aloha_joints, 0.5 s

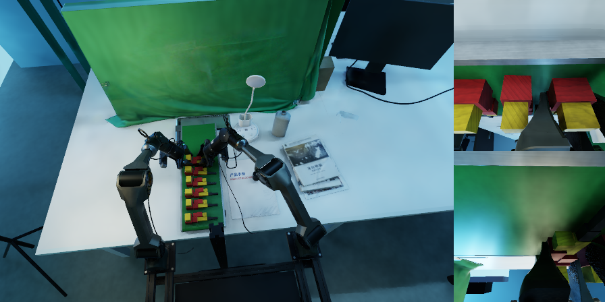R joints 34 140 -119 40 59 105, 398 115 52, -5 62 -78, -100 -4 2, 50. L joints -7 116 -83 -35 60 -76, 401 164 57, 2 -52 -86, 100 2 1, 49. Camera -173 15 1040, 53 -3 -85, -8 -100 -2
[-0.116, 2.024, -1.451, -0.609, 1.051, -1.327, 0.49, 0.601, 2.439, -2.081, 0.694, 1.021, 1.825, 0.50]

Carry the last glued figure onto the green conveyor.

[-0.099, 2.005, -1.467, -0.577, 1.081, -1.347, 0.50, 0.585, 2.409, -2.079, 0.677, 1.035, 1.840, 0.50]
